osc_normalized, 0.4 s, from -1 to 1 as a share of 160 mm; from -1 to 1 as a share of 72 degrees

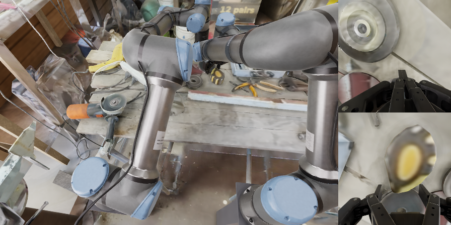R 677 -111 16, 6 4 -100, -57 82 0, 70. L 782 -40 27, -5 -4 -100, 57 -82 1, 1. Camera -111 -4 765, 54 11 -83, 12 -99 -6

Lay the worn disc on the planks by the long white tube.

[-0.002, -0.006, -0.011, 0.000, 0.000, 0.000, -0.60, -0.004, 0.001, -0.009, -0.001, 0.004, 0.000, 1.00]
